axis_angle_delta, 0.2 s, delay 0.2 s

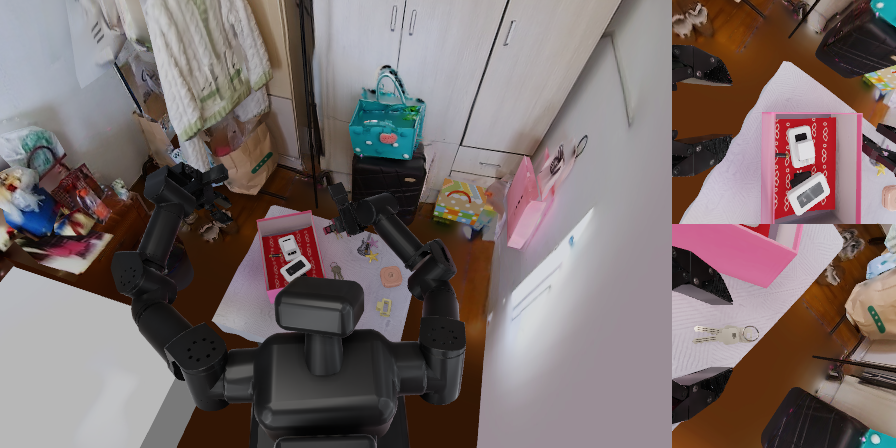R 605 -48 39, 44 19 -88, 38 -92 0, 45. L 587 316 170, 8 -42 -90, -98 -19 0, 25. Camera -184 -10 1304, 53 -2 -84, -3 -100 1

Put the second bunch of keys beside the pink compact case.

right position: 0.6 0.1 -1.7; rotation: -0.67 0.74 0.05 0.6; gripper: 4.6
left gripper: 2.6
